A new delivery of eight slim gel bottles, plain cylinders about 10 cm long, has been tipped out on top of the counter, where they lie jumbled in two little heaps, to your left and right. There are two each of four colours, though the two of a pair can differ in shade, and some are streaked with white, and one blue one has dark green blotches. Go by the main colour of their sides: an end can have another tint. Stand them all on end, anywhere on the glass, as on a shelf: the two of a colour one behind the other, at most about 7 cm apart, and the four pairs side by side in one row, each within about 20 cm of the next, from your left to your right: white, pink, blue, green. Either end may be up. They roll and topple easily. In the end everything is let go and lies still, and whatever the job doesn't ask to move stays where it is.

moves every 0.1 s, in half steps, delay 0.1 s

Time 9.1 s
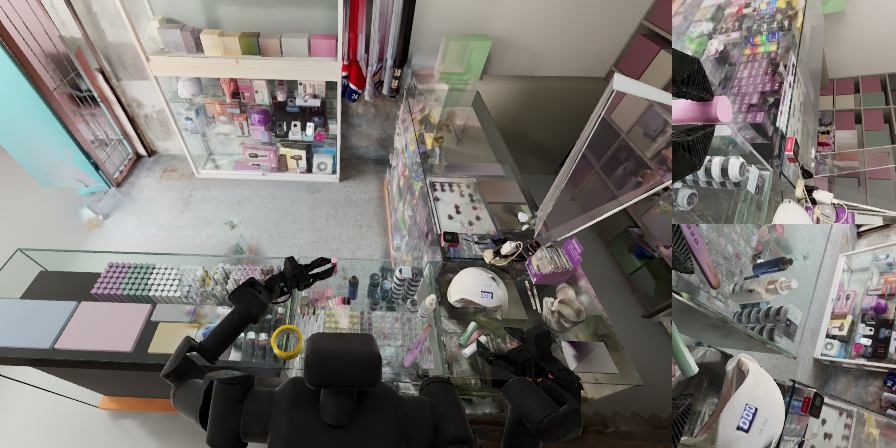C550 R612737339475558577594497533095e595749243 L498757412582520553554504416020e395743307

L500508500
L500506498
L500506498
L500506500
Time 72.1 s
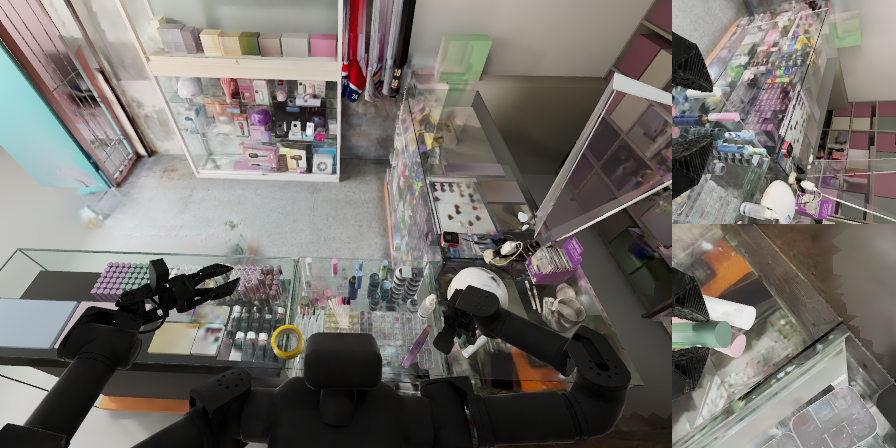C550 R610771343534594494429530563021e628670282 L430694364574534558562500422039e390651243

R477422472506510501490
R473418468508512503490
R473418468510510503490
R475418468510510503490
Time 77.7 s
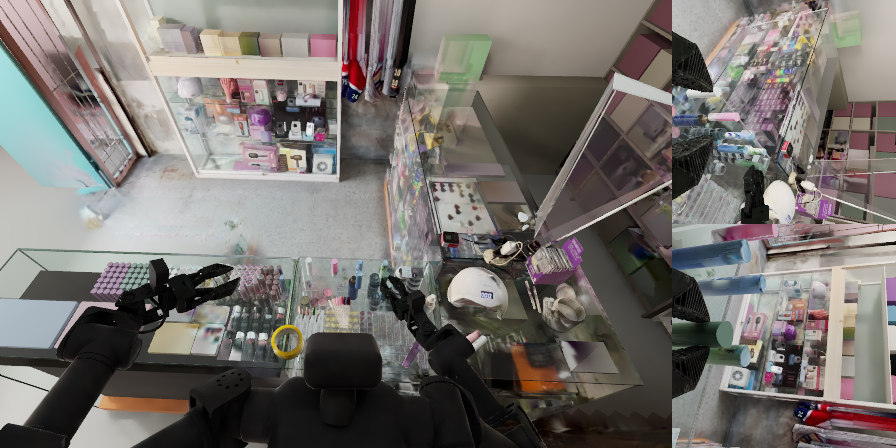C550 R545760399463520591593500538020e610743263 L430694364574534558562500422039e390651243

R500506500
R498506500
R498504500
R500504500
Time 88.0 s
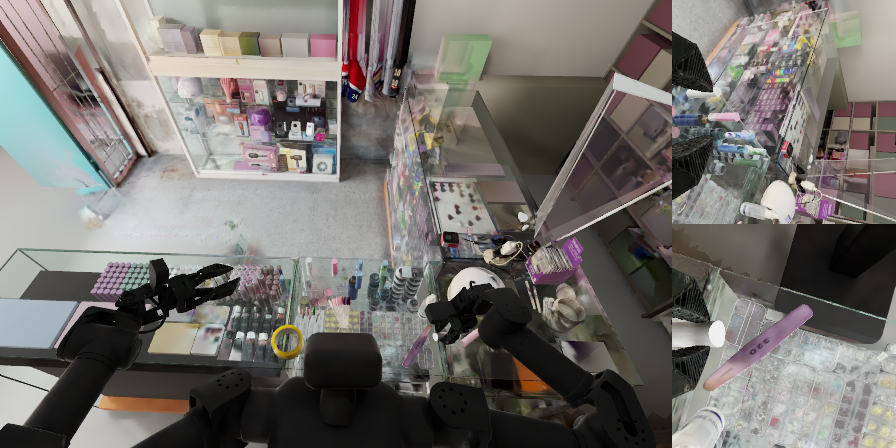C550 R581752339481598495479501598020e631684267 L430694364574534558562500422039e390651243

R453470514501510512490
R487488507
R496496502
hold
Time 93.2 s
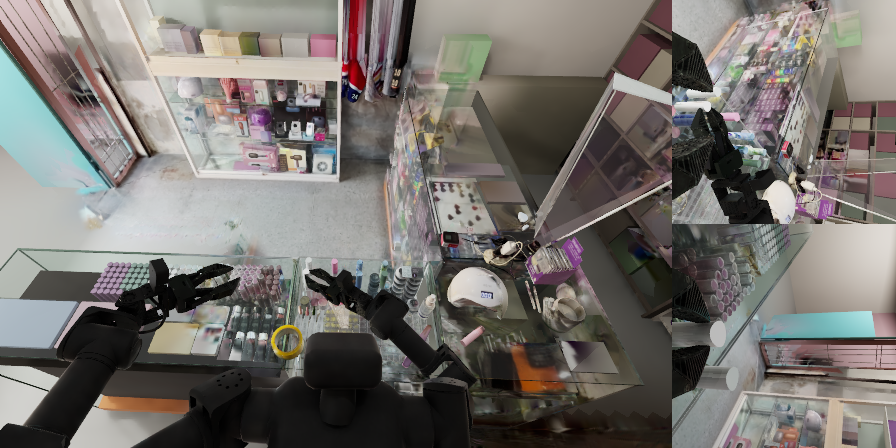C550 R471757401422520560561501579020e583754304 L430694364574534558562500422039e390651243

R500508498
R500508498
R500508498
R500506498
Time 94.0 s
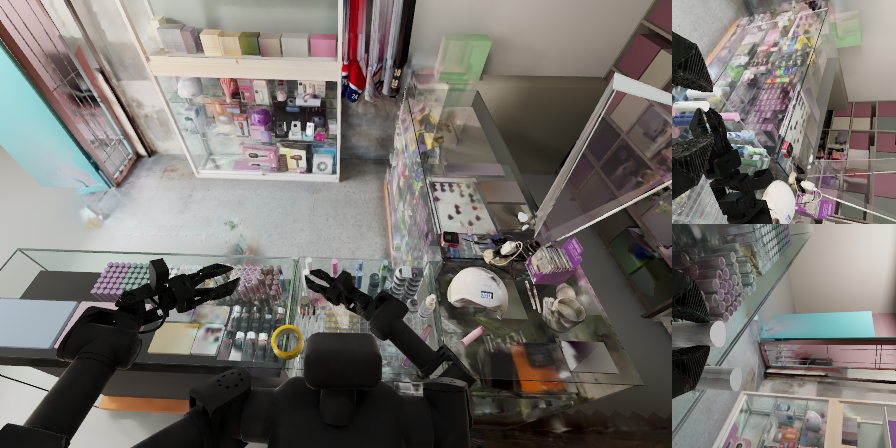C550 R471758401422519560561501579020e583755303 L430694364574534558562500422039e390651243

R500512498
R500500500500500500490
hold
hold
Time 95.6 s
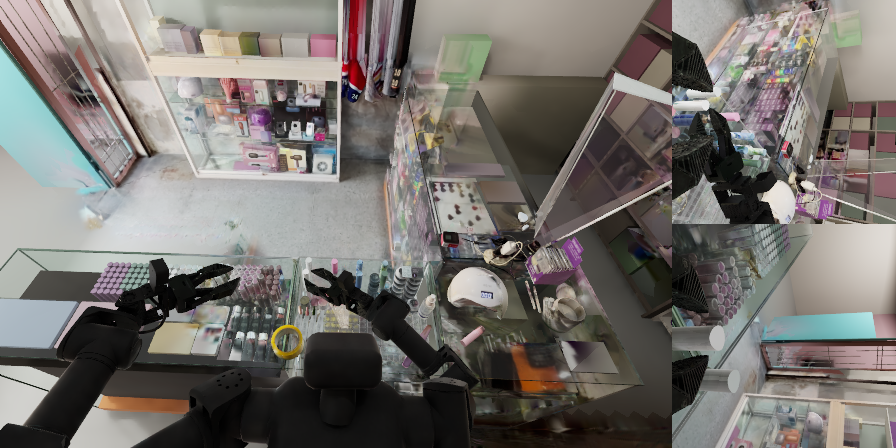C550 R473754399422520559561502579039e586753303 L430694364574534558562500422039e390651243

R591428483504468500500
R612440499504468498500
R610440498504468498500
R608440498504468496500
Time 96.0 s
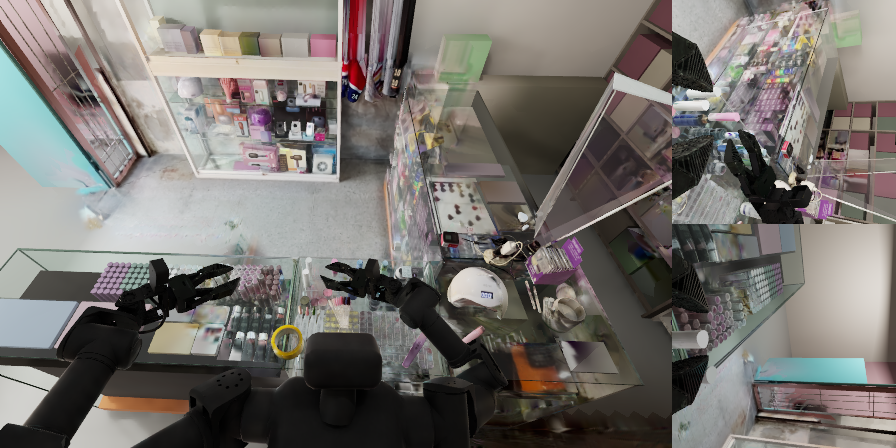C550 R487740393411518541543502590039e599745304 L430694364574534558562500422039e390651243

R606440498502468496500
R606436498504468498500
R604436498504468500500
R563462504502484500500
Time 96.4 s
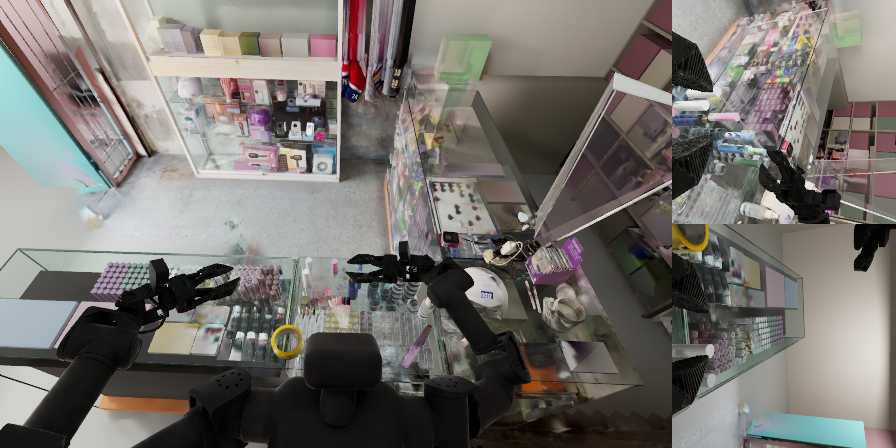C550 R510727389403519512513501599039e610732306 L430694364574534558562500422039e390651243

R521484512
hold
hold
hold
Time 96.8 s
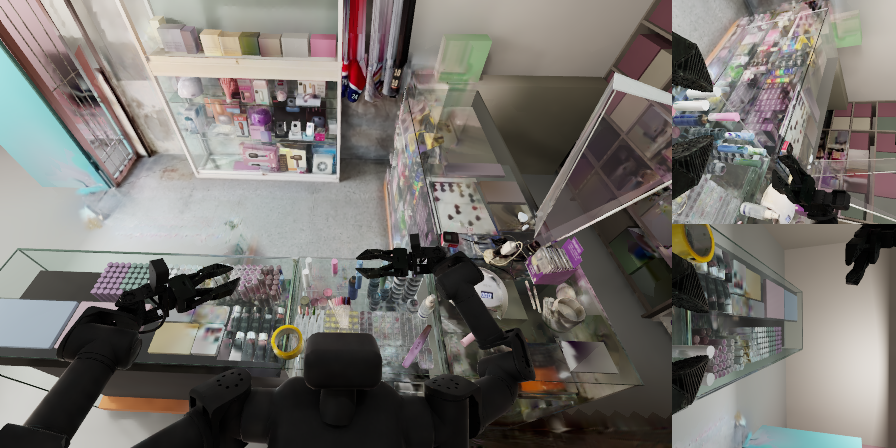C550 R515724390402519509509500600039e612728308 L430694364574534558562500422039e390651243

R510502499504498496500e506492499
R538506496511498485500e521478488
R576514495519500472500e542456472
R609516486528500459500e558434454
R636522475531498447500e565416440
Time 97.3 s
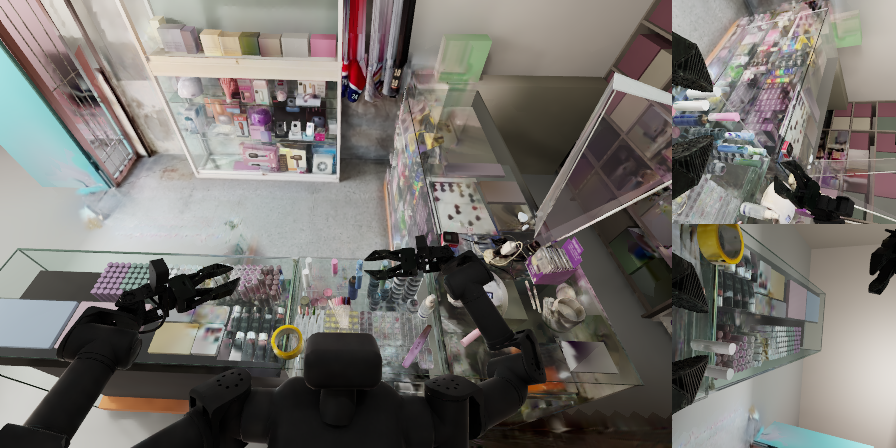C550 R525726388406531510506489599039e617722304 L430694364574534558562500422039e390651243

R655522463530494437500e562400430
R670520452525490427500e553390425
R677514441521488422500e541384420
R673504435515490424500e526386417
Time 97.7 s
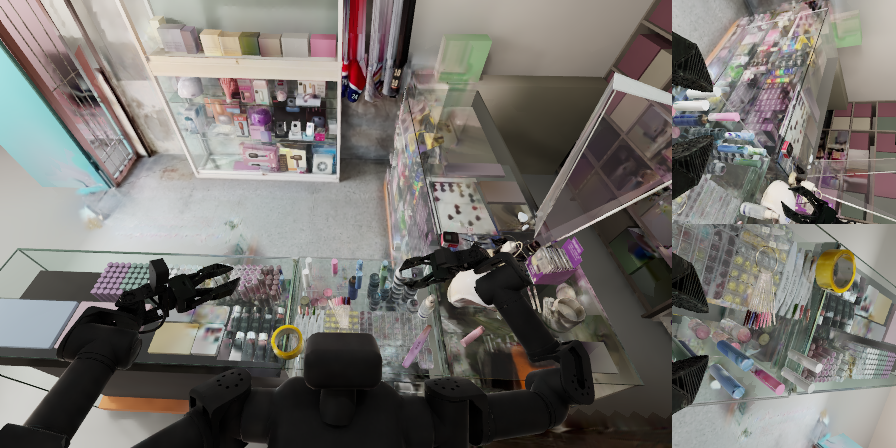C550 R557731379429569514489469595039e628702290 L430694364574534558562500422039e390651243

R662496432507492429500e513394422
R643492436502492436500e502412436
R610480451501494452500e497434450
R563488468499498472500e495458470
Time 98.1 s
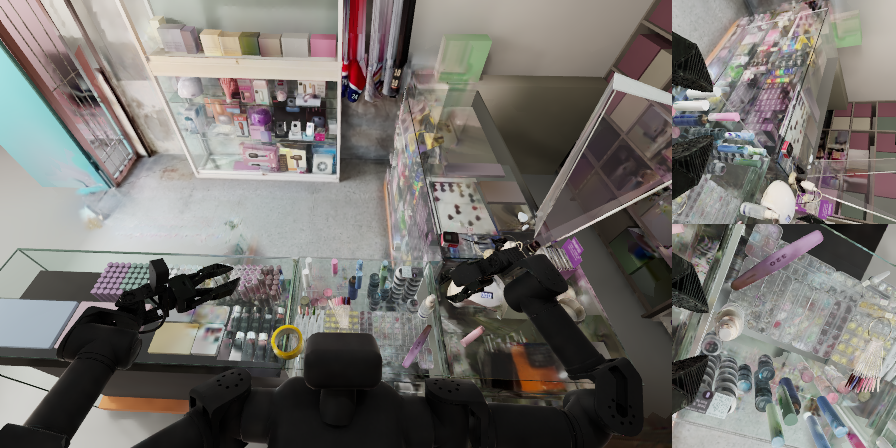C550 R589730366468594514468475591039e631684276 L430694364574534558562500422039e390651243

R525498486499500488500e497482488
R506500495
hold
hold
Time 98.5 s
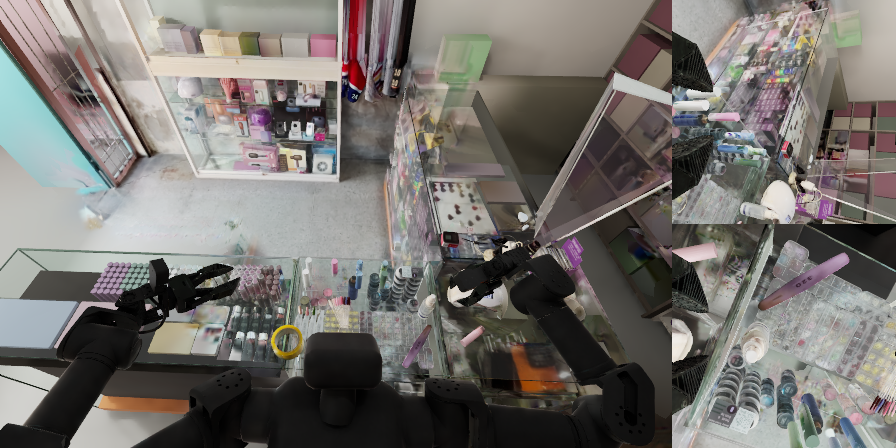C550 R594730364476596513465479591039e631679273 L430694364574534558562500422039e390651243

hold
R516524498499500494500e500496498
R553586489498498478500e497484488
R589650459493492465500e494466478
R603678418482486461500e490454475
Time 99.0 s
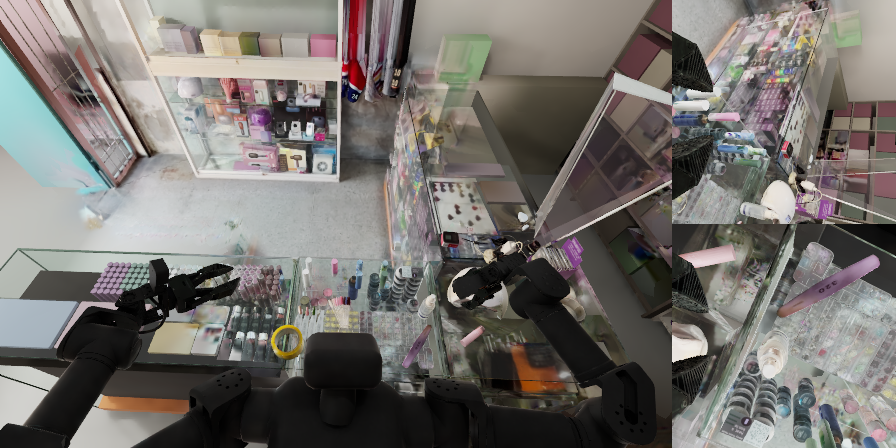C550 R602741363487598514461482590039e630677271 L430694364574534558562500422039e390651243

R594658393479484468500e488454481
R560604408482486482500e491466487
R526544451489494493500e495484494
R507510487
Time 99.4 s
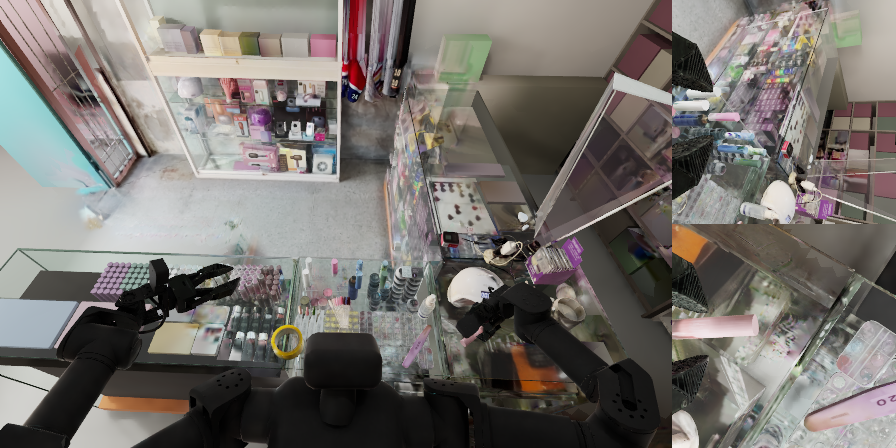C550 R617766348504600505450498587039e629669267 L430694364574534558562500422039e390651243

hold
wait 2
R496512498500498500500
R493522495500494500500
R487528491500494500500
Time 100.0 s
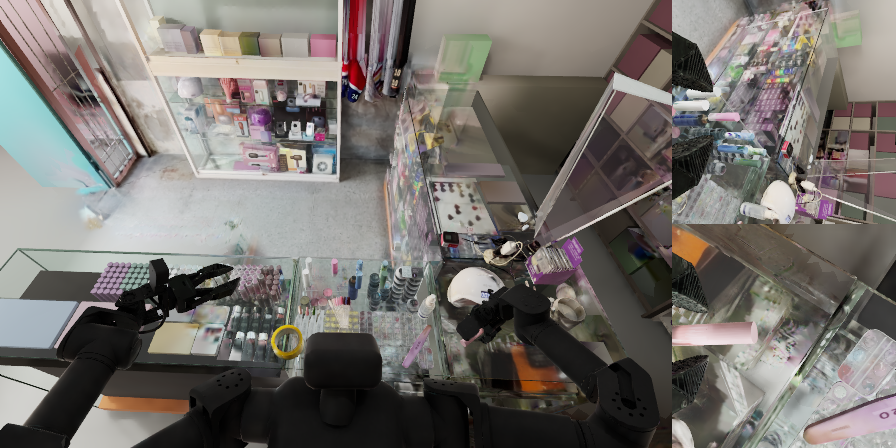C550 R618768346506600503449500586039e629669268 L430694364574534558562500422039e390651243

R487530491500494502500
R489532495
R496532498
R498526500
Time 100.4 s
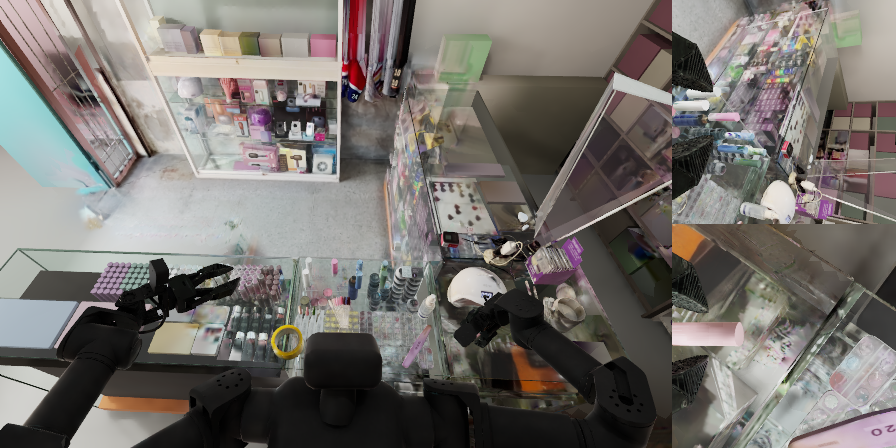C550 R616774345505600504446500584039e629670268 L430694364574534558562500422039e390651243

R500522500
R500522500
R498518500
R498512500
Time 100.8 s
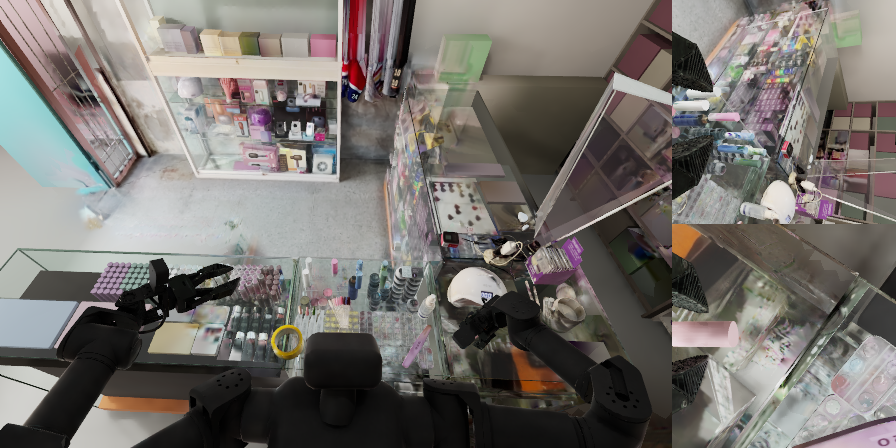C550 R616778345505600504446500584039e630672269 L430694364574534558562500422039e390651243

R500506502500500500461
R500504500500500500461
R498502500500500500470
R498502500500500500481
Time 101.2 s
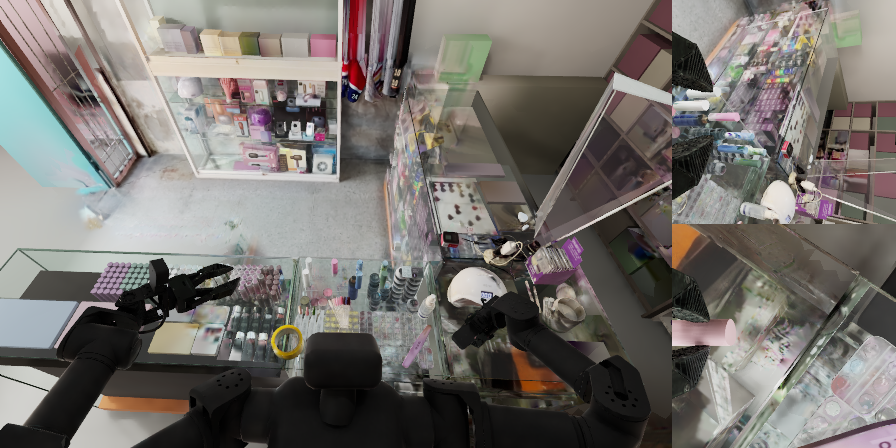C550 R616779345505600504446500584020e630673270 L430694364574534558562500422039e390651243

R498502500500500500481
R498502500500500500481
R498474500
R498446500
R467430491500500502490
R429432477498500504490
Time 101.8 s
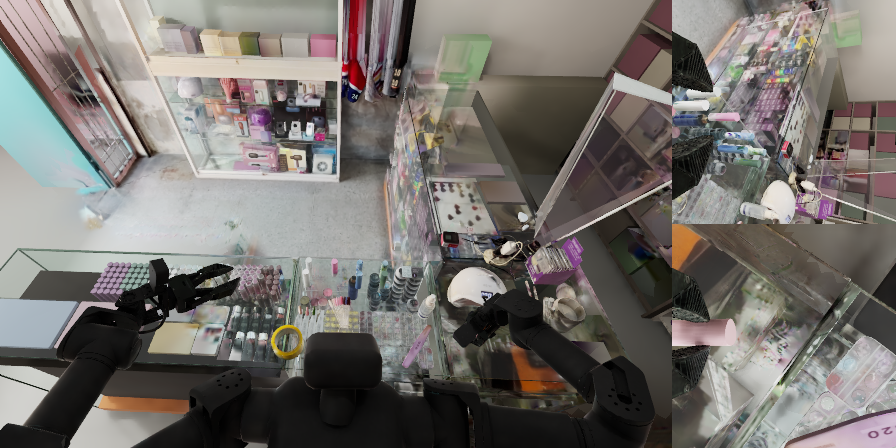C550 R614773344504600503446500584020e629670268 L430694364574534558562500422039e390651243

R413434468499498506490
R415434468499498506490
R417436468498500504490
R413436468498500504490
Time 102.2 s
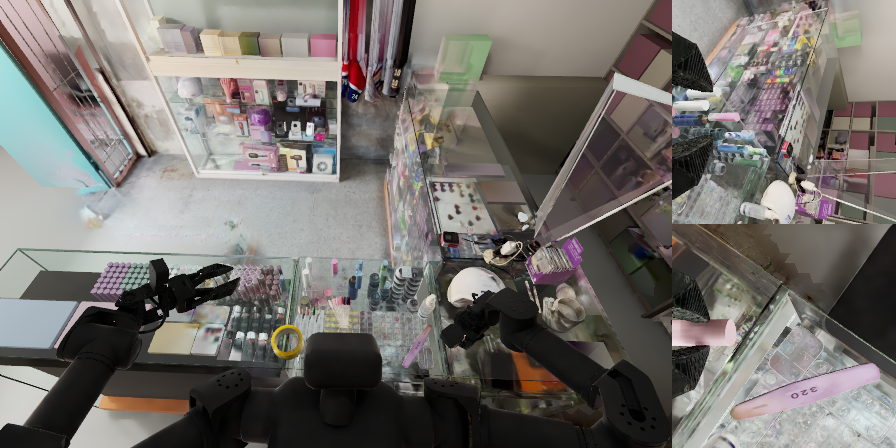C550 R597760337499600500446500584020e626664263 L430694364574534558562500422039e390651243

R413436468498498504490
R413436470498498504490
R450462485
R484486500
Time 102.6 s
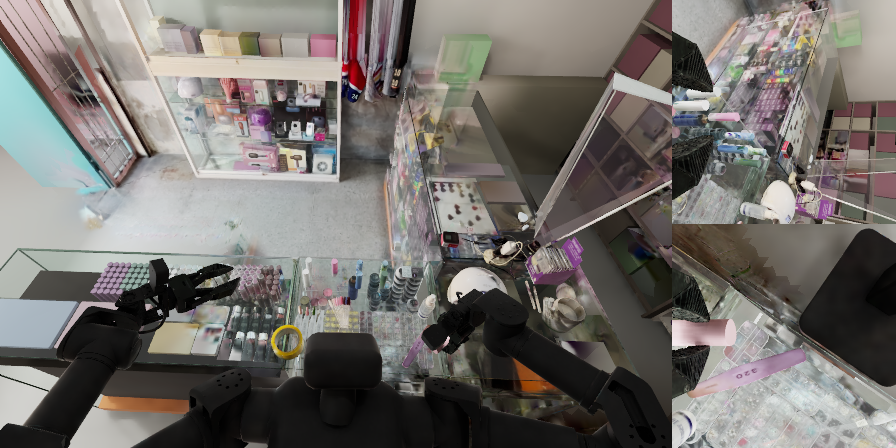C550 R580748330496600497447501585020e625662261 L430694364574534558562500422039e390651243

R498496502
hold
hold
hold
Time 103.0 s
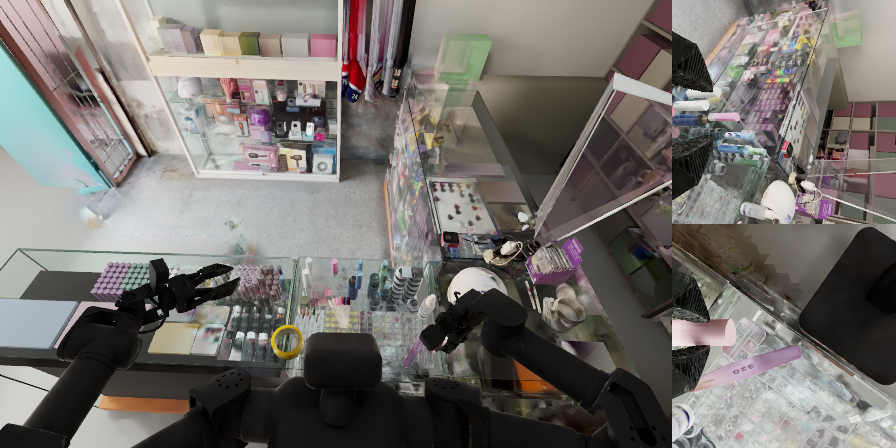C550 R579747330496600497446500584020e625662261 L430694364574534558562500422039e390651243

R492502505500500504490e502504502
R474508519503498512490e507514511
R447516537508500523490e514530525
R421522552511502535490e521548536
R399524562510504545490e523566548
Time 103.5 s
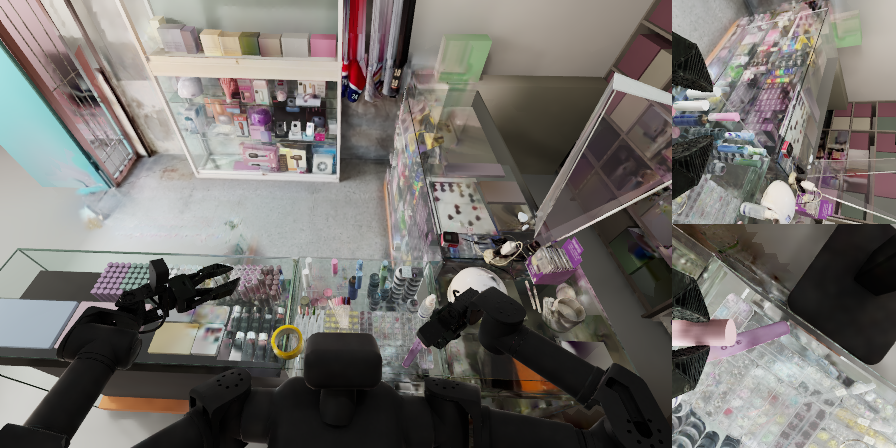C550 R571749336484599502446489584020e627667265 L430694364574534558562500422039e390651243

R380522572511506553490e523582556
R365516579512510561490e518596561
R355506582510516565490e510610561
R357498584509520570490e500624560
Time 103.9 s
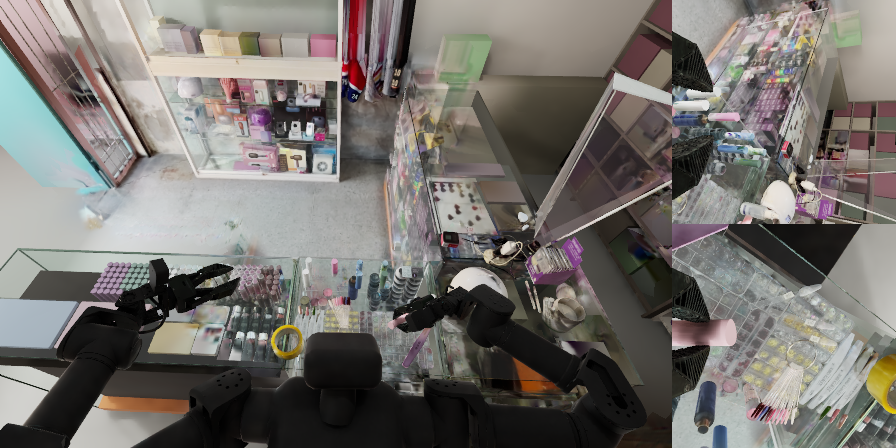C550 R549752351452587513459464584020e631681274 L430694364574534558562500422039e390651243

R360486590507524572490e487630555
R376492588499532570490e472640547
R386492587494536569490e459642538
R403496583492540567490e446638527
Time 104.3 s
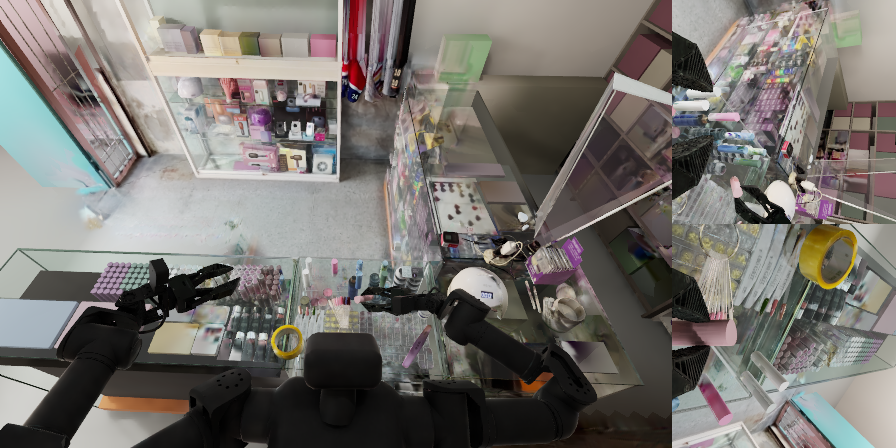C550 R521749371420552531499447585020e629707285 L430694364574534558562500422039e390651243

R419504580488542561490e435632516
R434518570481542556490e424624507
R446524563481542552490e420610500
R457536552478538544490e419596492
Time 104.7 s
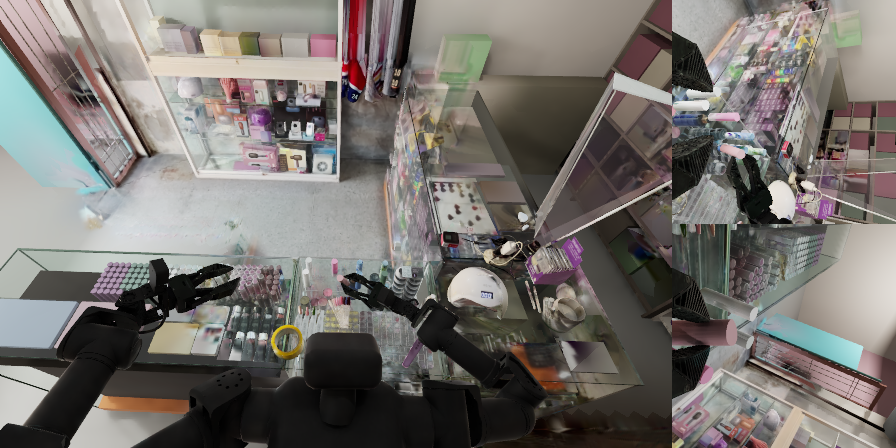C550 R504749391420515559552466579020e615735289 L430694364574534558562500422039e390651243

R464542540477534536490e423580489
R471540529479532530490e428564487
R473536517482524524490e440550486
R481530510486516517490e455534488
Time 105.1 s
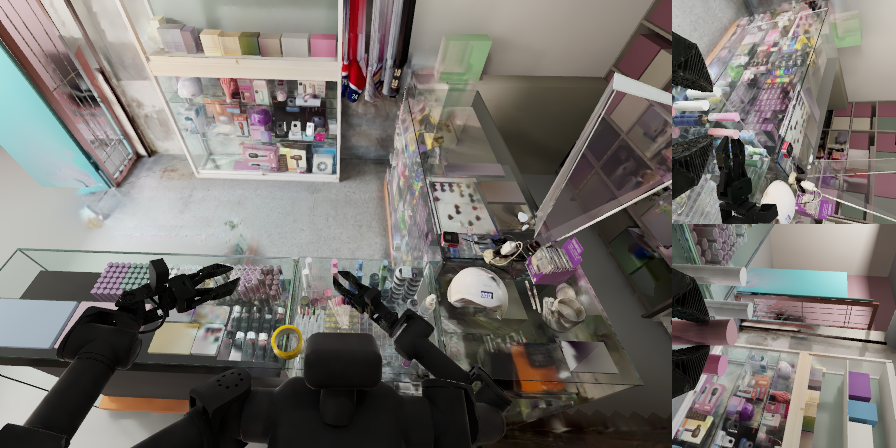C550 R498755400435506576575493565020e600750288 L430694364574534558562500422039e390651243

R488520505491510511490e473520492
R494510501496504504490e488508497
R498504500
hold
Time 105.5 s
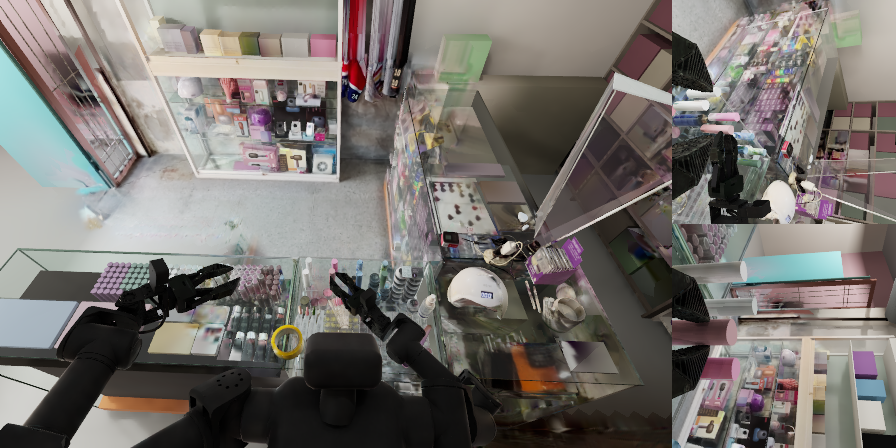C550 R496759401439506579579501561020e595754286 L430694364574534558562500422039e390651243

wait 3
R500508500
R500516498
R500518498
R498516498
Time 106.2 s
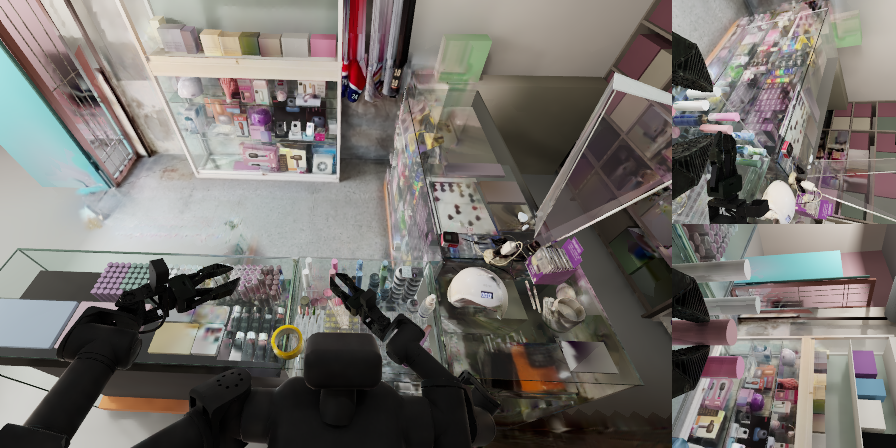C550 R496760401439506579579501561020e595755286 L430694364574534558562500422039e390651243

R498510500
R498508498
R500506498500500498521
R500504498500500498521
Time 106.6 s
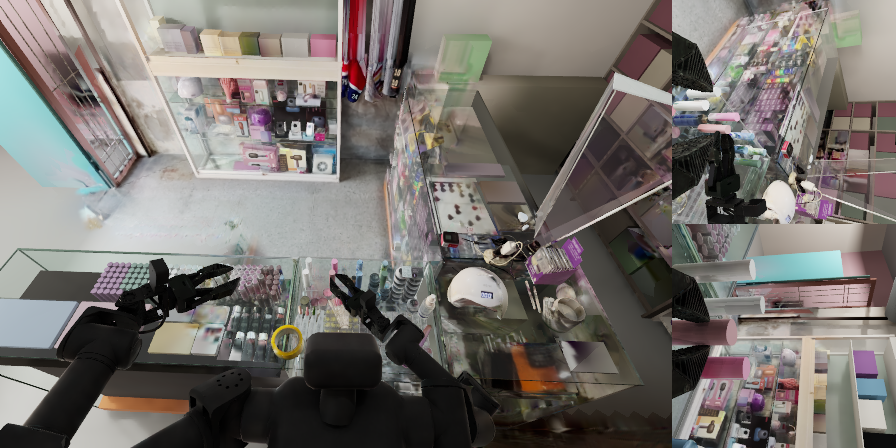C550 R496761401439506579579501561020e594755286 L430694364574534558562500422039e390651243

R500504498500500498518
R500502498500500498508
hold
hold
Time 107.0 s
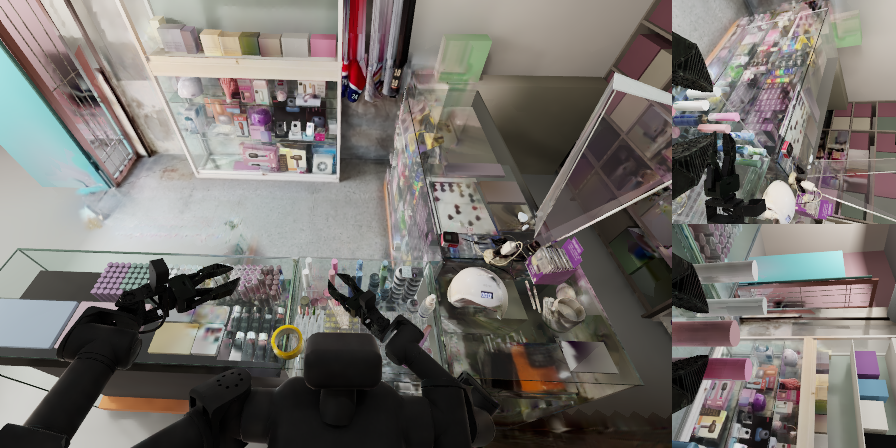C550 R495762401439506579579501561038e595755286 L430694364574534558562500422039e390651243

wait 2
R516460482
R531418463
R528408451497496494500
R519424442489494489500
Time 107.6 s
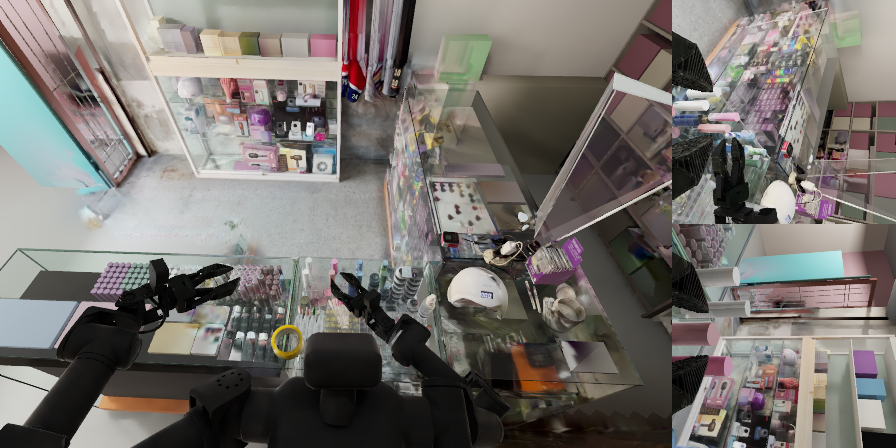C550 R498754397439507579579501561039e599752284 L430694364574534558562500422039e390651243

R515422442489492487500
R513416445491492487500
R515416446491492487500
R515414448493492487500
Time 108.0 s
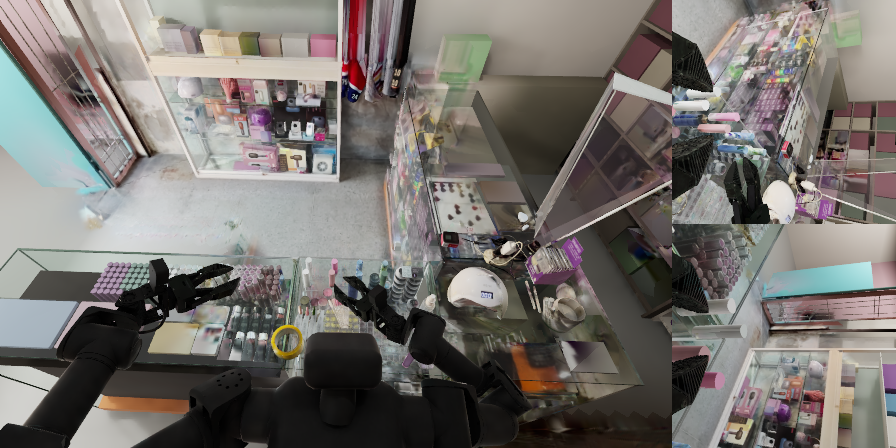C550 R501739383436524573576502565039e609743288 L430694364574534558562500422039e390651243

R512442477499496492500
R506470501
hold
hold
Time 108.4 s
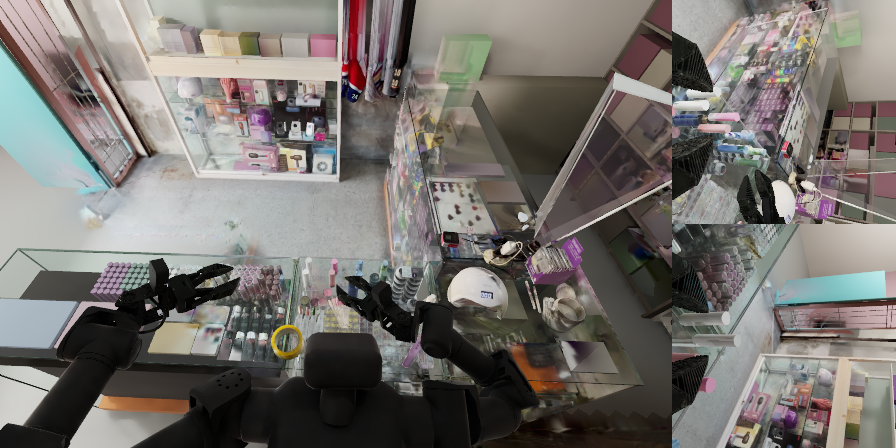C550 R503731378435528571574500567039e612738293 L430694364574534558562500422039e390651243

hold
hold
hold
hold
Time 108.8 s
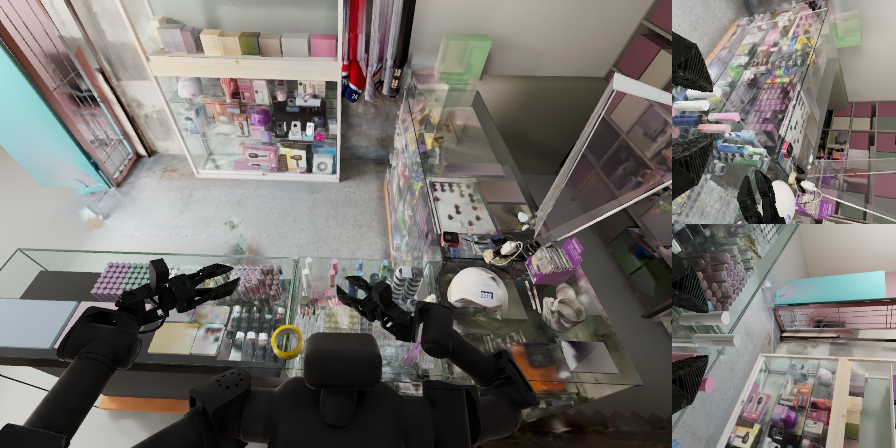C550 R503730378435528571574500567039e612738293 L430694364574534558562500422039e390651243

hold
hold
hold
hold
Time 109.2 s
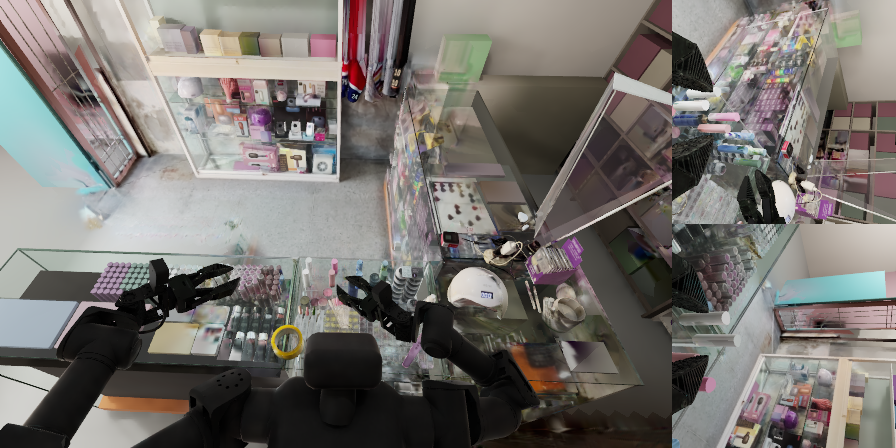C550 R503731378435528571574500568039e612738293 L430694364574534558562500422039e390651243

hold
hold
hold
hold
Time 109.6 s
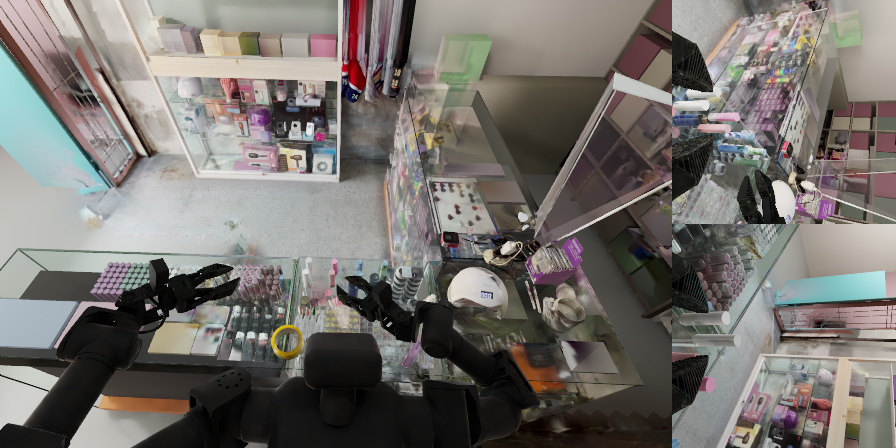C550 R503731378435528571574500568039e612738293 L430694364574534558562500422039e390651243

done
